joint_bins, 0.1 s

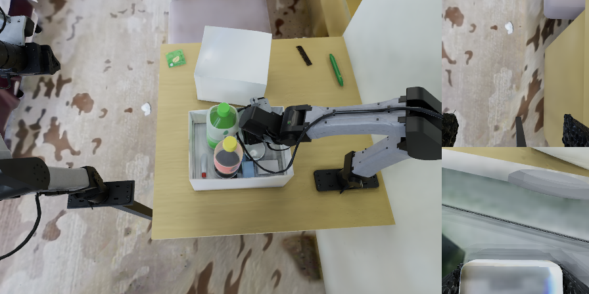R joints 71 87 52 -31 21 56, 165 -103 76, 46 24 -85, 22 -96 -15, 60. L joints 12 76 98 -84 6 10, 274 445 303, 47 0 -88, 1 -100 0, 75. Camera -178 9 841, 35 -1 -94, -6 -100 -1

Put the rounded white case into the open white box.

128 126 130 124 128 128 199 114 117 117 131 122 115 140
